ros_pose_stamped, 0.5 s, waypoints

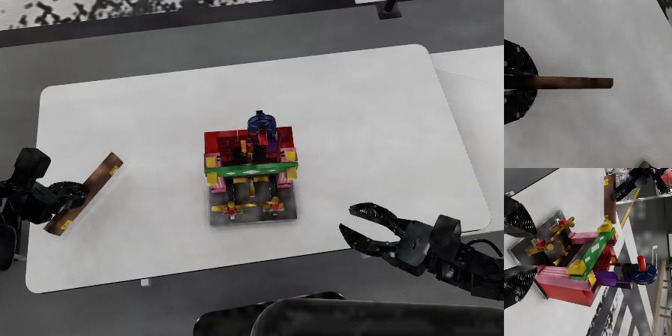R 260 -169 211, 62 63 -46, 72 -70 0, 33. L 477 424 82, 37 -35 -86, -71 -70 -2, 16. Camera 141 58 925, 35 -7 -93, -19 -98 0
right_pose: {position: {x: 0.2597, y: -0.1689, z: 0.2107}, orientation: {x: -0.788, y: -0.333, z: -0.477, w: 0.200}}
right_gripper: {position: 0.0334}
left_pose: {position: {x: 0.4765, y: 0.4236, z: 0.0824}, orientation: {x: 0.889, y: -0.374, z: 0.248, w: 0.095}}
left_gripper: {position: 0.0161}

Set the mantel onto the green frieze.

right_pose: {position: {x: 0.2596, y: -0.1689, z: 0.2105}, orientation: {x: -0.788, y: -0.333, z: -0.477, w: 0.200}}
right_gripper: {position: 0.0335}
left_pose: {position: {x: 0.4318, y: 0.3031, z: 0.2107}, orientation: {x: 0.761, y: -0.484, z: 0.431, w: -0.027}}
left_gripper: {position: 0.0000}
